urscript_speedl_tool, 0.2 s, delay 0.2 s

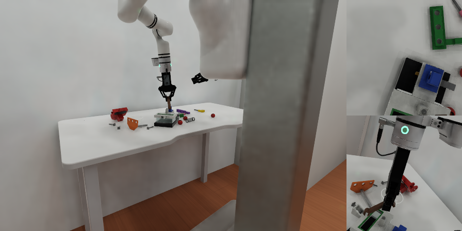R 116 50 993, -90 43 6, -12 -38 92, 23. L -25 140 913, 9 99 8, 99 -10 11, 13. Camera 273, 0 24 97, 100 0 0

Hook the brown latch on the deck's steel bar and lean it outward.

speedl(in_tool([0.000, 0.000, 0.000, 0.00, 0.00, 0.00]), a=5) # right
rq_move(156) # right
speedl(in_tool([-0.032, -0.025, 0.020, 0.11, -0.14, 0.58]), a=5) # left
rq_move(254) # left
